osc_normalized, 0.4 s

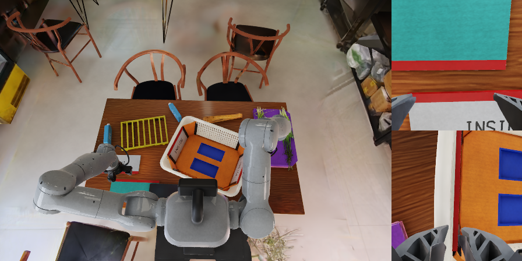R 349 -263 147, -14 33 -93, 34 90 27, 16. L 245 422 71, 0 0 -100, 2 100 0, 78. Camera -129 -13 1305, 46 3 -89, 4 -100 -2

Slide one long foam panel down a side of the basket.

[0.098, -0.076, 0.346, 0.014, -0.066, -0.295, 0.58, -0.010, 0.003, -0.256, -0.004, -0.002, 0.004, -1.00]
